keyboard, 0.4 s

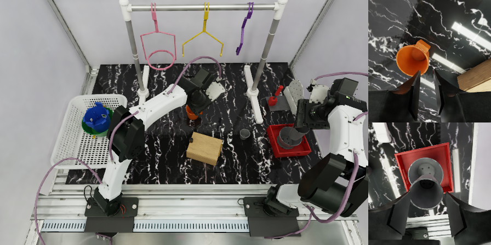R 446 688 392, 6 88 46, 99 -1 -11, 59. L 47 743 509, 33 88 35, 52 14 -84, 20. Camera 850, -2 86 51, 100 2 0

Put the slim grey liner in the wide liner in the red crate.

R> f2 x14 L> x1
